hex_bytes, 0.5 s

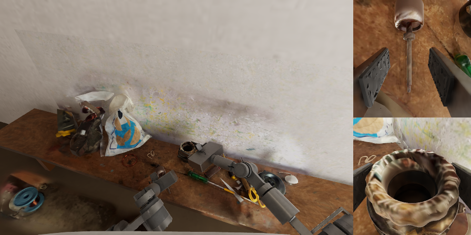R 62 719 584, -63 39 67, 73 1 68, 79. L -63 736 397, 8 80 59, 83 -38 40, 42. Base. Camera 809, 0 65 76, 100 0 0

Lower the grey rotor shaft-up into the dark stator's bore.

7AA89277780080080096B7B18188B47EC817822A02800800800
